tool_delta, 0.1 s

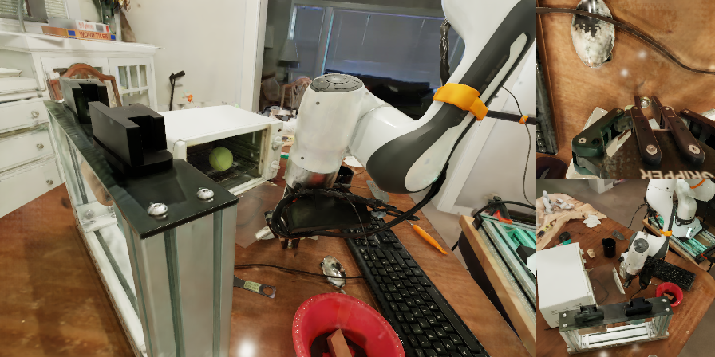R 88 368 441, -3 99 17, -97 1 -23, 17. Camera 384, 5 45 89, 99 -11 0

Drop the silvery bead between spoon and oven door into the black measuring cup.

R504500475499500497483
